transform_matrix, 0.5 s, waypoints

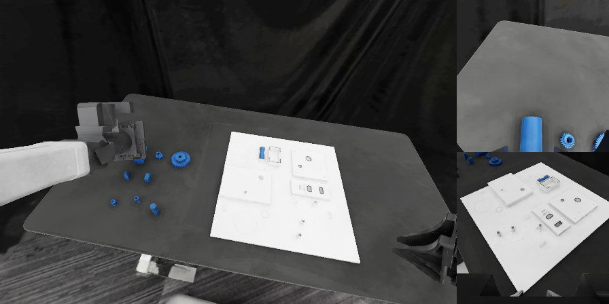R 287 -334 116, 48 64 -59, 79 -61 -2, 30. L 447 354 62, 73 21 -65, 26 -96 -1, 57. Camera 128 34 548, 61 6 -79, 17 -98 5
right matrix: 0.379 0.789 0.484 0.287 0.457 -0.614 0.643 -0.334 0.805 -0.023 -0.593 0.116; gripper: 0.030
left matrix: 0.626 0.264 0.734 0.447 0.164 -0.965 0.207 0.354 0.763 -0.009 -0.647 0.062; gripper: 0.057

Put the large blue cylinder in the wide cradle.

right matrix: 0.378 0.789 0.485 0.287 0.458 -0.614 0.643 -0.334 0.805 -0.021 -0.593 0.116
left matrix: 0.592 0.245 0.768 0.470 0.151 -0.970 0.193 0.361 0.792 0.002 -0.611 0.032
